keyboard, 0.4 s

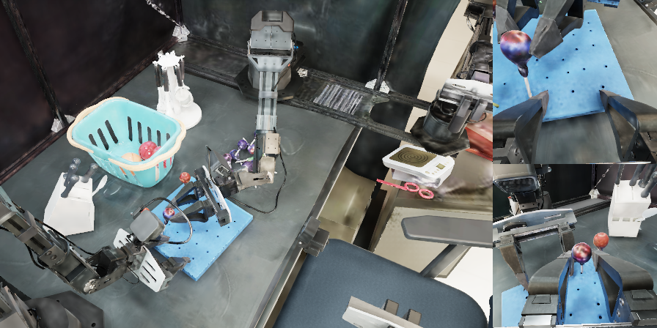R -152 701 504, -90 6 -44, -43 2 90, 23. L -148 758 447, 58 57 59, 70 2 -71, 63. Camera 782, 1 73 68, 100 -1 0

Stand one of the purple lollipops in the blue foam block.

R> w1 i1 l2 x23 L> r1
